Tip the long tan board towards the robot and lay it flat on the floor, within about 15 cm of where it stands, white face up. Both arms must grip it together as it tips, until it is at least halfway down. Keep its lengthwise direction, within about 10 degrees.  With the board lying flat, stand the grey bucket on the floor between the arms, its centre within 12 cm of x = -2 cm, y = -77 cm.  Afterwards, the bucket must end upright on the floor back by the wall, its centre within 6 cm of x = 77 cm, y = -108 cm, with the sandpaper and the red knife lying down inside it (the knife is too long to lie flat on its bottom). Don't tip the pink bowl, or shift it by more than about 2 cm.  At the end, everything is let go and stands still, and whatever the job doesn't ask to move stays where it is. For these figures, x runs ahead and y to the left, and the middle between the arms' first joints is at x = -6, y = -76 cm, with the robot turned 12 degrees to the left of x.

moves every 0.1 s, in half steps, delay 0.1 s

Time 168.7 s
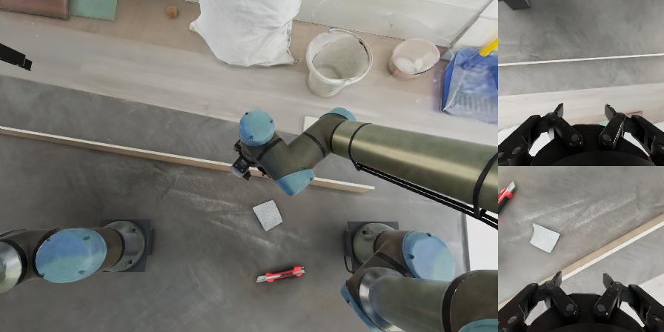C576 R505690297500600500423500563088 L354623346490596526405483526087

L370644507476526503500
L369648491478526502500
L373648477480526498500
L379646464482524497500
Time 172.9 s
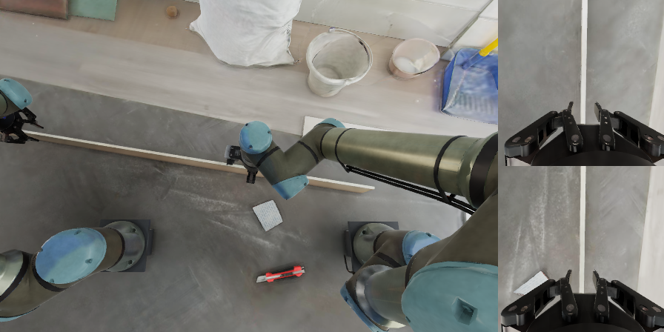C576 R505702297500600500517500599049 L301702331500600500517500599048

R500506500 L500508500
R500506500 L500506500
R500504500 L500508500
R500506500 L500506500
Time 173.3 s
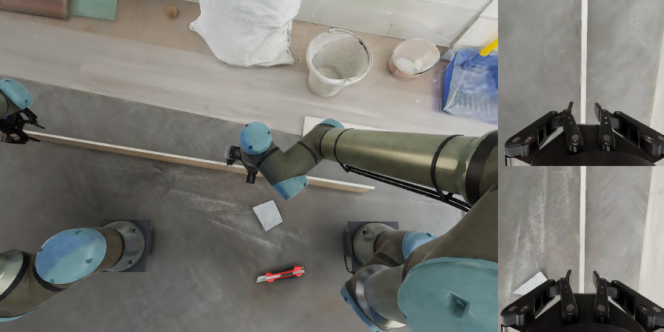C576 R505703297500600500517500599049 L301703331501600500517500599048

R500506500 L500508500
R500506500 L500506500
L500504500
hold
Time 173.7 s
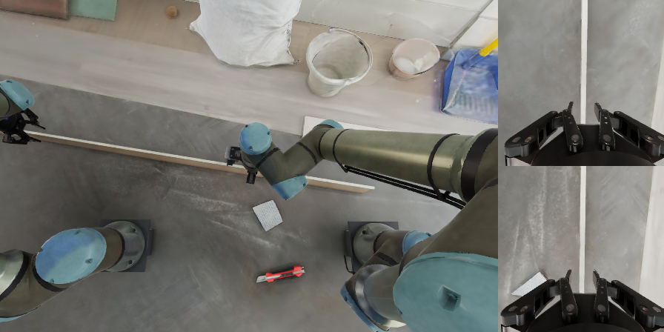C576 R505704297500600500517500599049 L301703331501600500517500599048

hold
hold
R500496500500500500460 L500498500500500500460
R500494500500500500460 L500496500500500500460
R500492500500500500460 L500492500500500500460
